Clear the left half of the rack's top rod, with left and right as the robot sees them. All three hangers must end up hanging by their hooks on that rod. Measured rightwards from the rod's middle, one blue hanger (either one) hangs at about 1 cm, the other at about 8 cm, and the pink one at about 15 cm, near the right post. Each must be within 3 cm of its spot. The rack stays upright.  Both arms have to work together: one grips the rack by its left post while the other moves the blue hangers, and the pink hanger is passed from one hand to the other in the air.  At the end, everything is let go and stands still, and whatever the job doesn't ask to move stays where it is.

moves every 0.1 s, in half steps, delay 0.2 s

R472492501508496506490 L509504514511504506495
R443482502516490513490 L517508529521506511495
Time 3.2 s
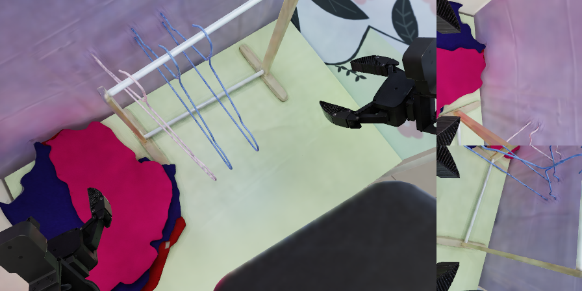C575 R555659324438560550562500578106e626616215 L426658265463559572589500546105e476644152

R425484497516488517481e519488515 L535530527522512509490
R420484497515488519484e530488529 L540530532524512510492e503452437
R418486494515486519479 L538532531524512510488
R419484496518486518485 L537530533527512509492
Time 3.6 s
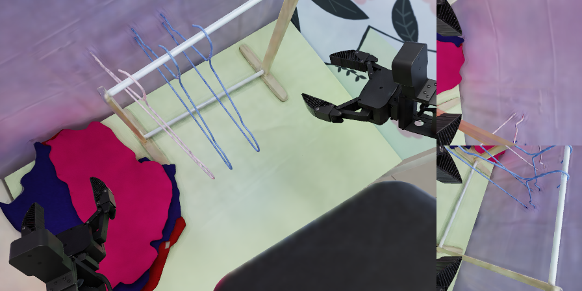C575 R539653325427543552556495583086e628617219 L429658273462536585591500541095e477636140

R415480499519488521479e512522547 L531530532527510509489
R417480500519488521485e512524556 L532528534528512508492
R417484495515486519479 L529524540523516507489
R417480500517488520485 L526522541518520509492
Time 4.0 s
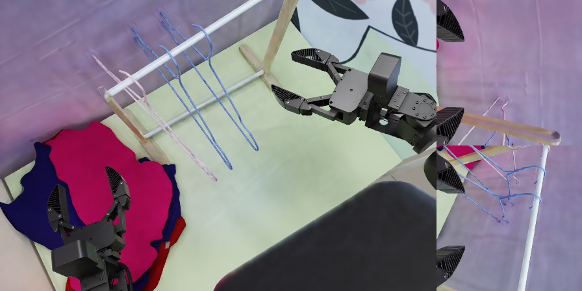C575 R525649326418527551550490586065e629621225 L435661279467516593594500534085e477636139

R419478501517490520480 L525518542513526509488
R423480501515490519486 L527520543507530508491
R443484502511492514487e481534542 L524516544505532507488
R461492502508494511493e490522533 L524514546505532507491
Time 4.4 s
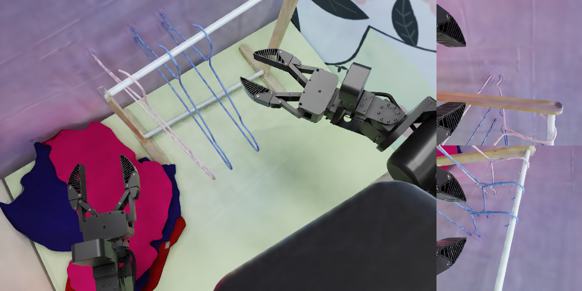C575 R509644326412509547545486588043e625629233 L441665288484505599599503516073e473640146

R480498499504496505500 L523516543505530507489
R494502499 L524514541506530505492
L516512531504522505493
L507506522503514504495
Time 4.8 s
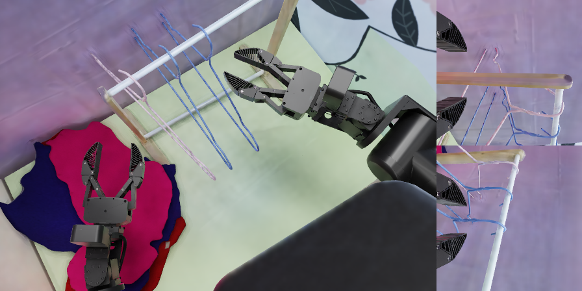C575 R504643326411504545544485589037e623633238 L448668297508501600599507492060e466643154

L503504511502506501500
L500500504
hold
hold
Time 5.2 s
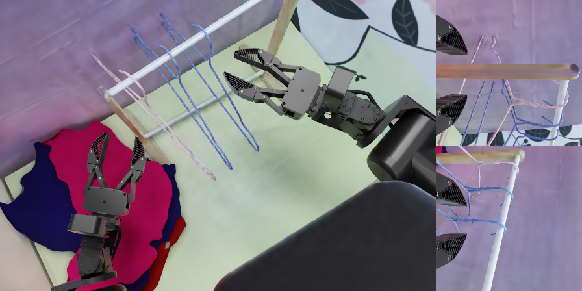C575 R504643326411504545544485589037e623633238 L448669299514500599599508487056e463645159

hold
R486500506 L497498514
R473502513 L496498529
R466502518499500502500 L496498538
R465502520 L500500538499502502500
R477500513 L501500525
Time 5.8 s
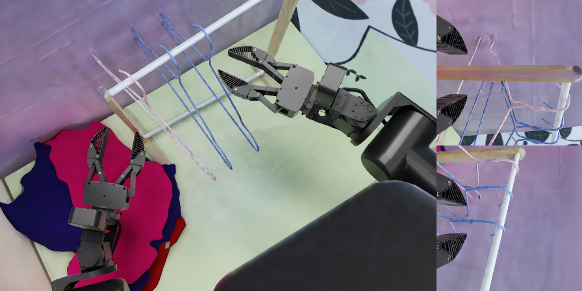C575 R499643328411504545544485589037e620636241 L448669304513499599599508487056e463646162

R481500510 L501500521500500500492
R481504510499502502500 L502502521500500500492
R479502510 L504502522500500500494
R486502506e495506518 L502502514
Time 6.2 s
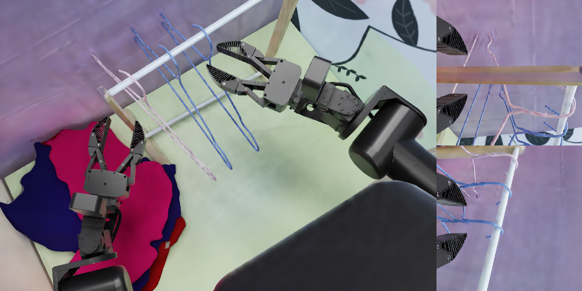C575 R495643331411503545544485588037e617639245 L448668309514499599599509486051e462648167

R490502506e500502518 L501502512
R490504506 L499502511
R493504505 L500502509
R496502503499500502463 L500502504500500500460
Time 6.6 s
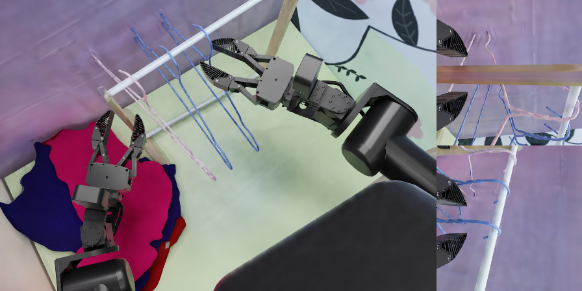C575 R492643332411503545545486588037e616640247 L449668312514499599599509486049e463648169

R499502502497500501463 L501502503500500500460
R500502500498500499474 L500500500500500500461
R500500500500500500493 L500500500500500500476
L500500500500500500476
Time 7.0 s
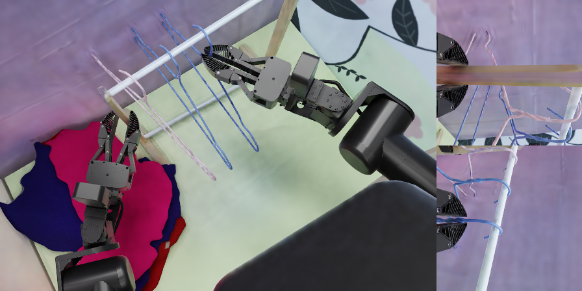C575 R492643332411503545545486588004e615641248 L449669312514499599599509486025e463649170

L500500500500500500476
hold
R500496500
R500492500
R500488500
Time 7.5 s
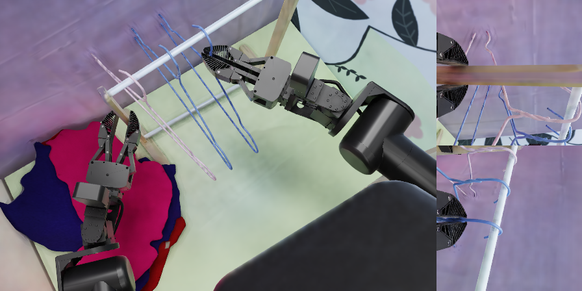C575 R492644332411503545545486588004e615641248 L449669312514499599599509486025e463649170

R502490501
R502492501
R500494500
hold
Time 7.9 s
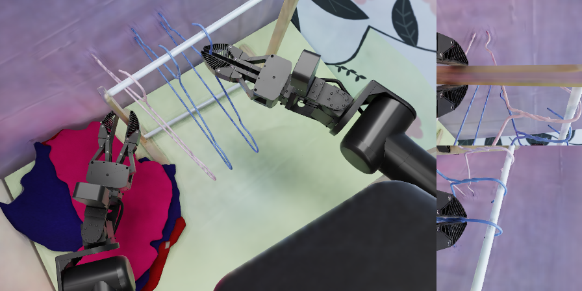C575 R492642332411503545545486588004e615641248 L448669312514499599599509486025e463649170

hold
hold
R521498515
R543498531
R558502545
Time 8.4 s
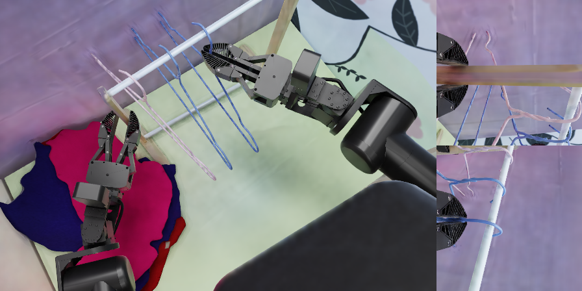C575 R494641334411502545544487589004e617640248 L448669312514499599599509486025e463649170

R562502550502502496497
R561502547
R557504543
R540510532
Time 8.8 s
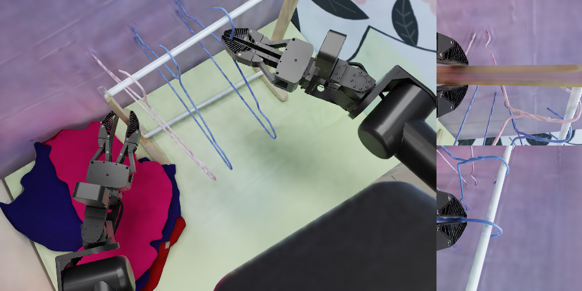C575 R504640342411503545544486589004e620638249 L448669312514499599599509486025e463649170

R527512523
R513510509
R508508506
R504504502501500498524
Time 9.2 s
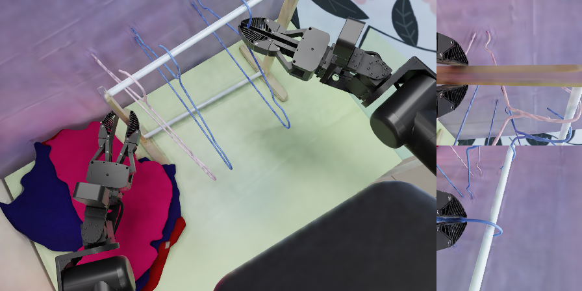C575 R510642346411503546545485588004e621637250 L448669312514499599599509486025e463649170

R502502501503500499524
R500502500502500501520
R500504500500500500508
hold
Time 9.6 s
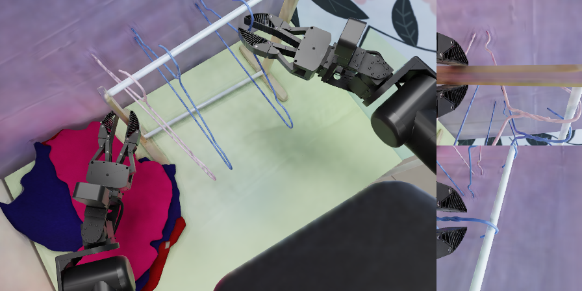C575 R510642347411503546545484588025e621636250 L448669312514499599599509486025e463649170

hold
hold
hold
R526498484
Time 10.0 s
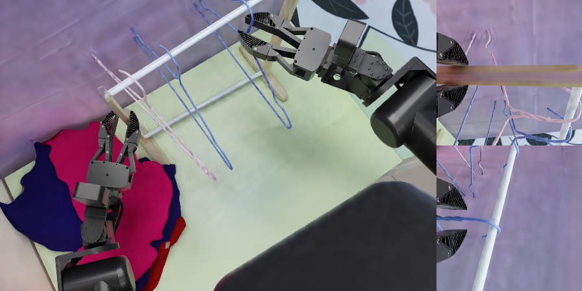C575 R510643347411503546545485588027e622636249 L448669312514499599599509486025e463649170

R551498470
R539504459
R514504451
R468500441
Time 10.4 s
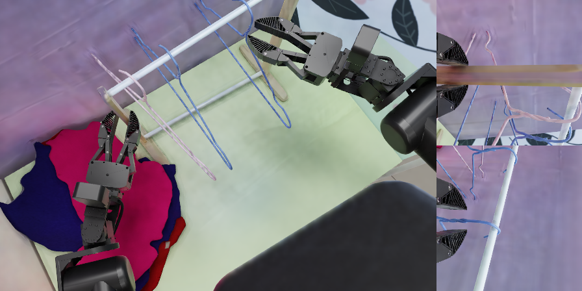C575 R516642342411503545544484588027e624634245 L448669312514499599599509486025e463649170

R432504436
R415500429496498503507
R412498430496498503507
R415496434496498503507
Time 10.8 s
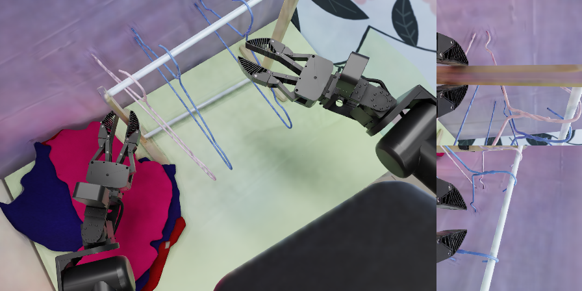C575 R504643328411504546545484588030e622634238 L448669312514499599599509486025e463649170

R416496436
R439496453
R458496467e493510514
R481498485e502502514
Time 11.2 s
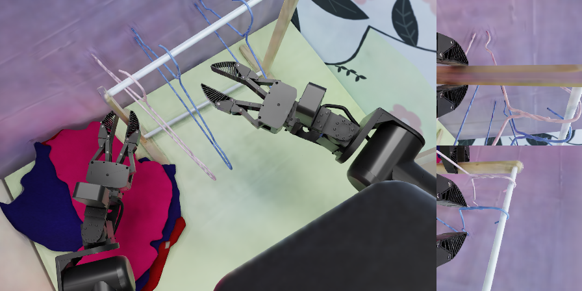C575 R490643317411503546545486588035e618637238 L448669312514499599599509486025e463649170

R493500492
hold
hold
hold
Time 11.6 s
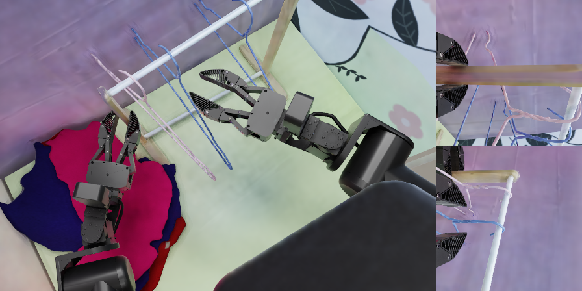C575 R488643316411503545544486589035e616639240 L448669312514499599599509486025e463649170

R487502507
R475502514
R467502521
R465502520
R477500513e491512531
R481500510502500501500e495508531
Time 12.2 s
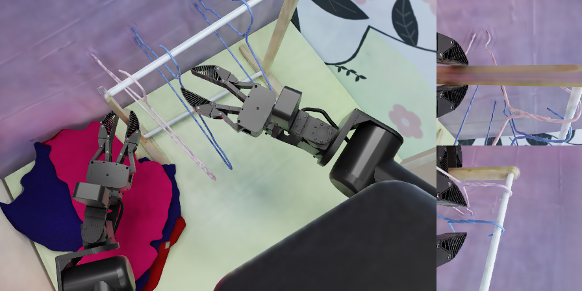C575 R482643319411503545545486588035e613642243 L448669312514499599599509486025e463649170

R479504510
R479504510
R487502507
R490502506
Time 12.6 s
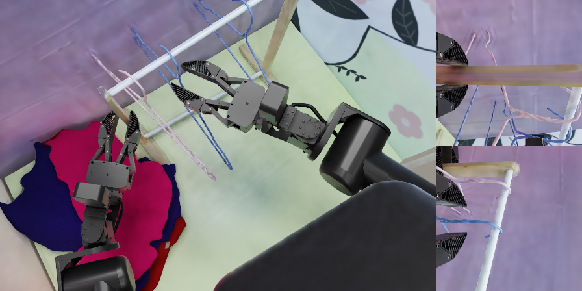C575 R479643321411503545544485588035e610644247 L448669312514499599599509486025e463649170

R489502508e497502519
R490502506e501502521
R495502502500500500466
R498502499500500500466
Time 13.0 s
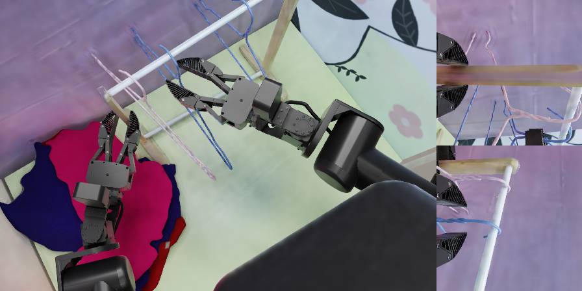C575 R477643322411502545544485588035e609644249 L448669312514499599599509486025e463649170

R500502500500500500475
R500502500500500500494
hold
hold
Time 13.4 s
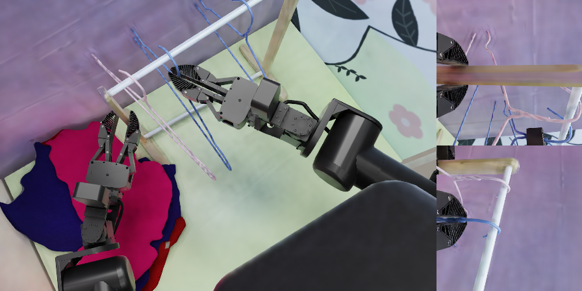C575 R476643322411502545545485588004e609645250 L448669312514499599599509486025e463649170

hold
R500496500
R500490500
R500488500
R502486501
R502490501
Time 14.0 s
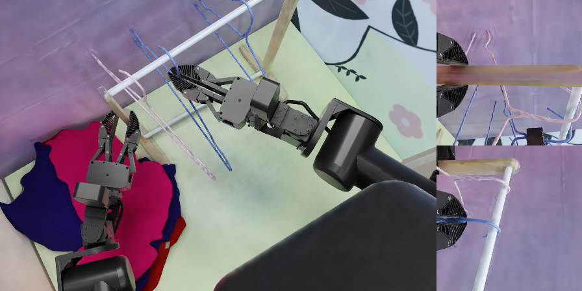C575 R476643322411503545544485588004e609645251 L448669312514499599599509486025e463649170

R502494501
R500496500
R500496500
hold
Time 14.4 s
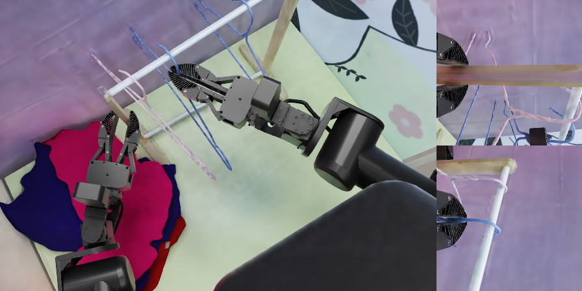C575 R476642322411502545544485588004e609644251 L448669312514499599599509486025e463649170

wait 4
R522498518
R545498535
R561500547
R565502549
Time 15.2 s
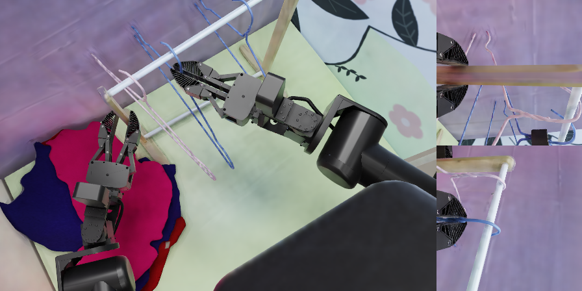C575 R481641325411502545544486589004e612643251 L448669312514499599599509486025e463649170

R563506548
R559506546
R543510534
R531514523
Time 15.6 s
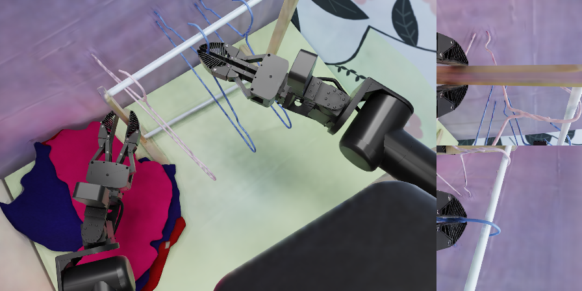C575 R494641335411502545544485588004e618639252 L448669312514499599599509486025e463649170

R515514510
R508510506
R502506501501500498524 L500500500500500500526
R502504501501500498524 L500500500500500500526
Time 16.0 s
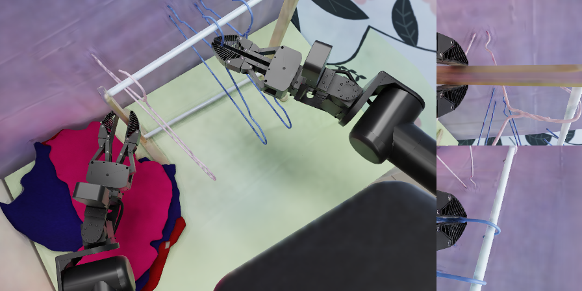C575 R497642337411502545545485588006e619638252 L448669312514499599599509486026e463649170

R500504500500500500520 L500500500500500500522
R500504500498500499508 L500500500500500500509
R500504500
hold
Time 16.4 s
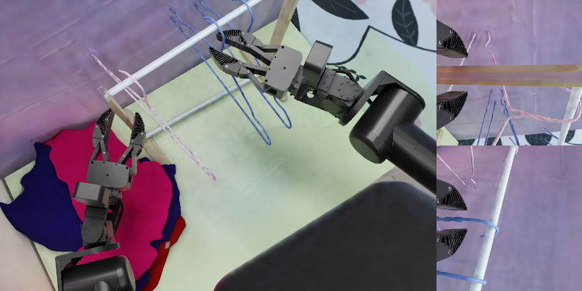C575 R497643337411503545545485588027e619638252 L448669312514499599599509486048e463649170

hold
hold
R530500486 L498492470
R558498471 L495482439
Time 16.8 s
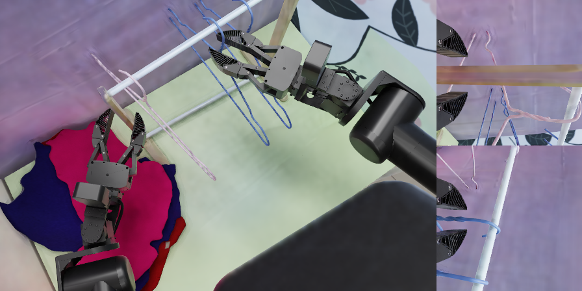C575 R497643337411503545544485588027e621637250 L448669312514499599599509486049e463648167

R573502463 L505462433496494503496
R577502461e538452432 L519440445496490503500
R558504471e524464445 L540420462496486503490
R540506483 L547414475495480504491
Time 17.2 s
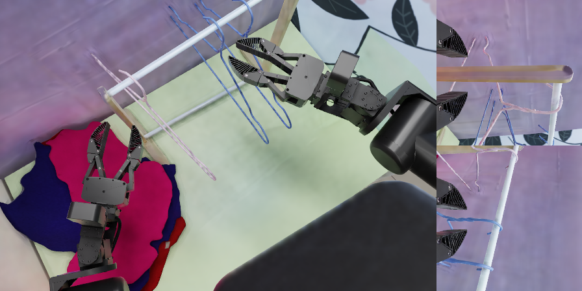C575 R511642330411502545544485588027e627630242 L450659300508501600599510492045e465644156

R520502492 L558424487495476504492
R508502497 L560444497496472503495
L563462503496470500500
L561472509496470500500
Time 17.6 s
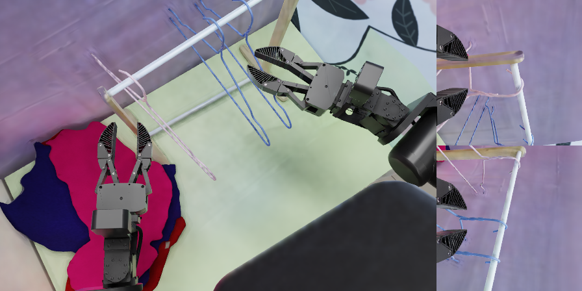C575 R515643328411503545544485588027e629627237 L460646298487505599598514512037e473643151

L548482507498478499500
L535486507499488497500
L516494504498494499500
L506496501
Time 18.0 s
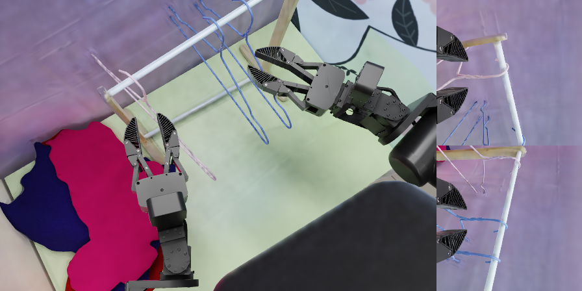C575 R515642328411503545544485588027e629627237 L468643299473508596596514526036e482645153

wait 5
R496500498e497504501
R488502494500494500500e495508504
R478504486499486497500e492512512
R471506483500480496500e490518520
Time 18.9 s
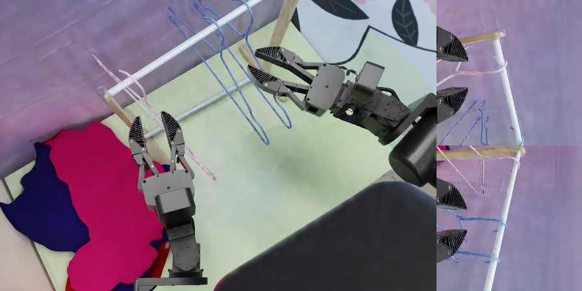C575 R514642327410503544543485589027e629627238 L468643299472507596595514527036e484646154

R466504478500474496500e486522527
R463504472499468493500e483524532
R463502467499466493500e482526536
R467500463499462493500e479526541
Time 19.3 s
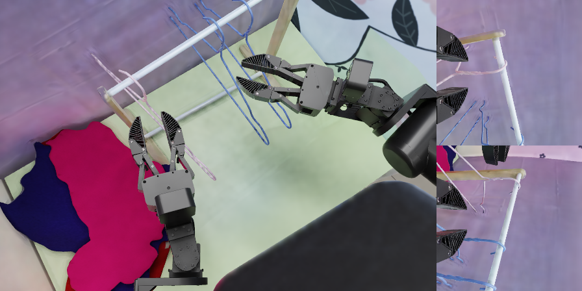C575 R506644320403508522520485597027e626632243 L468643299472507596595514527036e484646154

R472500459497458492500e477526544
R480496460497458492500e475526548
R488490458500458491500e473524549
R497488458498458490500e473522549
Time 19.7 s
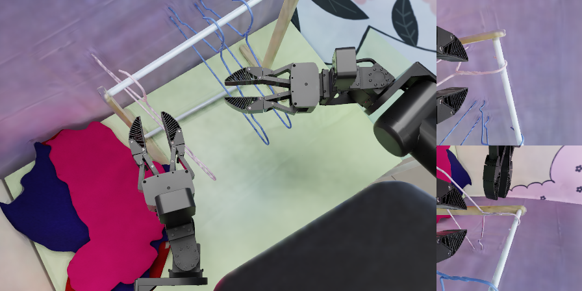C575 R501644309402514489488487598027e621637251 L468643299472507596595514527036e484646154

R505484460497458492500e472520551
R513480462497458492500e472516551
R520478465497460492500e472514551
R526474471497462494500e475510548
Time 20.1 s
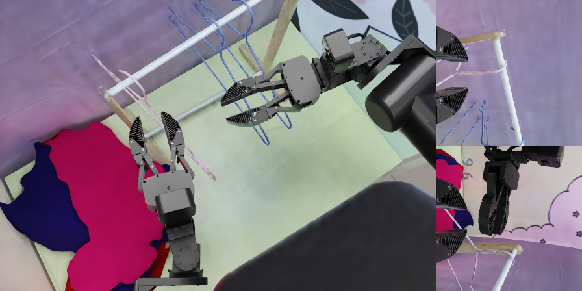C575 R504641298412520458456492589027e616640260 L468643299472507596595514527036e484646154

R531474475497466494500e477508544
R531474480497470494500e478506538
R528476485498474495500e481504533
R525480490499480497500e485502528
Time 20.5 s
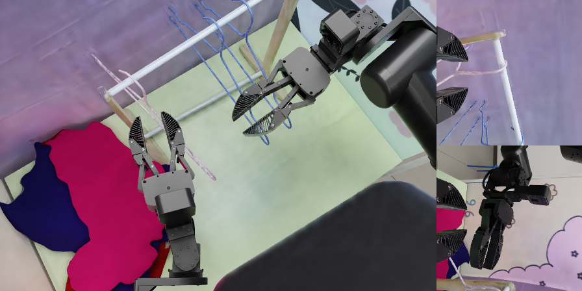C575 R510637292425522438436497577027e612642267 L468643299472507596595514527036e484646154

R519484494499486497500e492500520
R510490498499492497500e494500515
R503496504e496500507
hold
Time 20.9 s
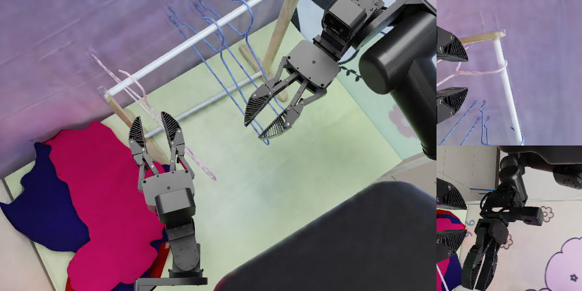C575 R514633289433522429428499569027e609642271 L468643299472507596595514527036e484646154

hold
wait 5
L494502520
L487504538
L484502548503498499500
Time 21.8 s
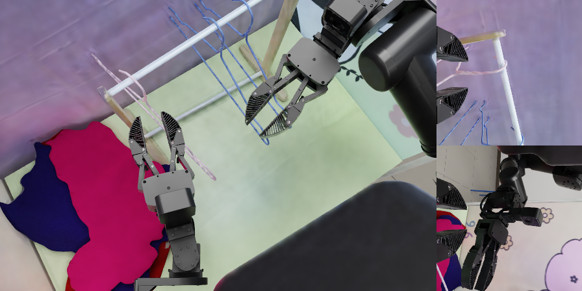C575 R514633290433523429427499569027e609642272 L467643302472508596595514527036e483647157

L483502550e472520553
L489500539e465514542
L492496528
L500500513500502500464
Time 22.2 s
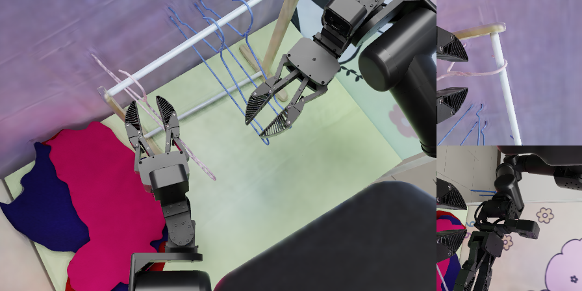C575 R514633290433523429427499569027e609642272 L464644309471507595595513528036e481649163

L502500505501500498464
L501500503501500498474
L502498501500500500493
hold
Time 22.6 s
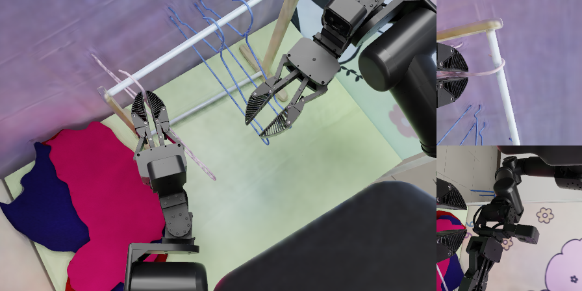C575 R514633290433523429427499569027e609642272 L464644311471507595595513528005e479650166

hold
hold
L505482494
L511464488503500504496
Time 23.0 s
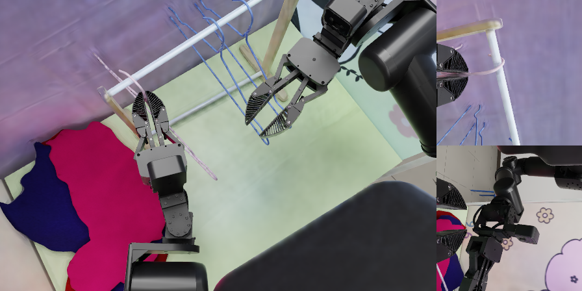C575 R514633290433523429427499569027e609642272 L464644311471507595595513528005e479650166

L515452481e477494488
L518456473502502501496e472494485
L520456470502512501496
L520466465502518501496
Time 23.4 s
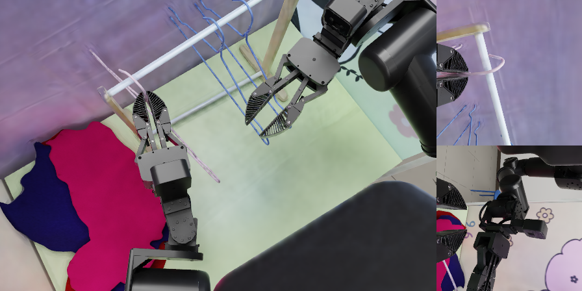C575 R514633290433523429427499569027e609642272 L468635307473505596595514526005e475649162

L511484470501516503496
L507492477500514500496
L503496481500510500496
L501494485502508501496
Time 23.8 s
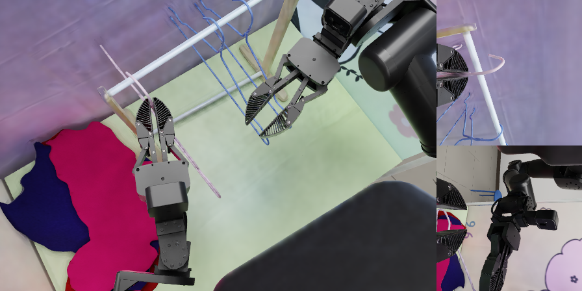C575 R514633290433523429427499569027e609642272 L471632302484505599598514516005e471646157

L502496488500510500496
L502496488499510502496
L500494487501508503496
L501496489
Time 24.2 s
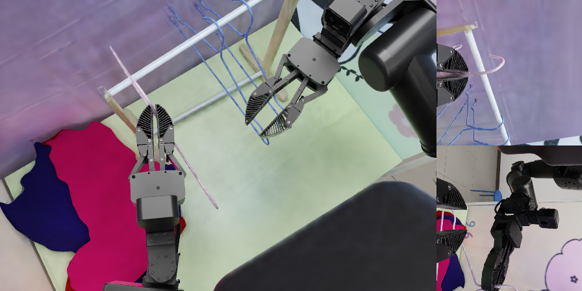C575 R514633290433523429427499569027e609642272 L472632299491505599599515509005e468643153

L498498495
hold
hold
hold
